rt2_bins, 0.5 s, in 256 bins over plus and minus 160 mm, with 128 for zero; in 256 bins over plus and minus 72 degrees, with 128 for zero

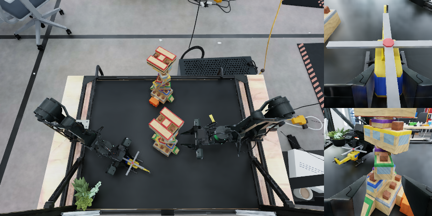R -52 -82 105, 1 98 -18, 100 -1 0, 46. L -148 175 21, -37 -78 -51, -90 43 0, 28. Camera -295 17 1010, 41 0 -91, 0 -100 0

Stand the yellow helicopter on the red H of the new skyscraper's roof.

0 128 128 128 128 128 128 108 128 128 142 128 128 128 255
